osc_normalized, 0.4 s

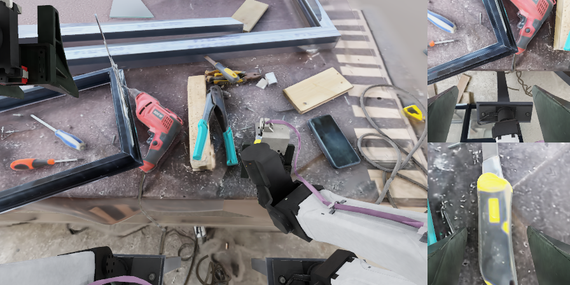R 279 -122 21, 81 -9 -57, -7 -100 5, 69. L 275 275 316, 46 -1 -89, 2 -100 2, 87. Camera 52 1 570, 46 2 -89, 2 -100 -1

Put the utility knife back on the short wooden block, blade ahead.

[0.034, 0.025, 0.118, 0.070, -0.083, 0.002, -0.62, 0.000, 0.000, 0.000, 0.000, 0.000, 0.000, -1.00]
